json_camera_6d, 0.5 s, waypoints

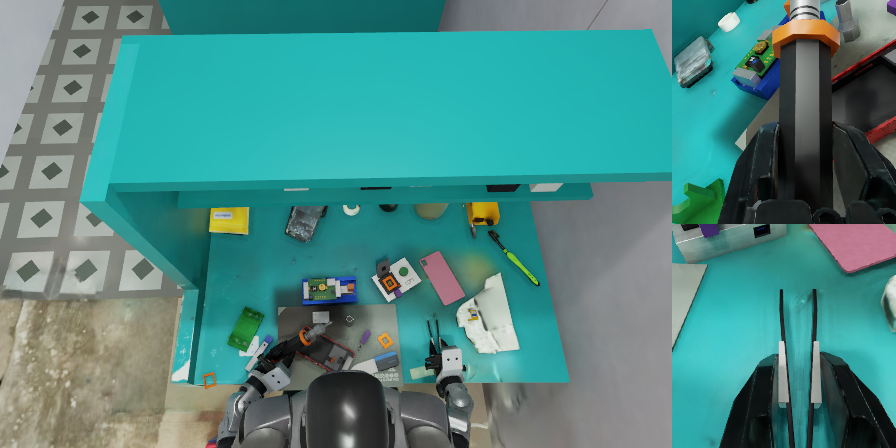R 258 306 1136, -11 -58 80, 99 -10 7, 22. L -117 305 1086, 55 -54 63, 58 79 17, 28. Camera 1188, 1 -39 -92
{"right": {"position": [0.258, 0.306, 1.136], "rotation": [-0.044, -0.805, -0.592, 0.993, -0.103, 0.066], "gripper": 0.022}, "left": {"position": [-0.117, 0.305, 1.086], "rotation": [0.593, -0.279, -0.755, 0.584, 0.795, 0.165], "gripper": 0.028}}

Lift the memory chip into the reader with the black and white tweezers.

{"right": {"position": [0.260, 0.302, 1.125], "rotation": [-0.035, -0.804, -0.594, 0.994, -0.090, 0.065], "gripper": 0.020}, "left": {"position": [-0.117, 0.305, 1.086], "rotation": [0.593, -0.279, -0.755, 0.584, 0.795, 0.165], "gripper": 0.012}}
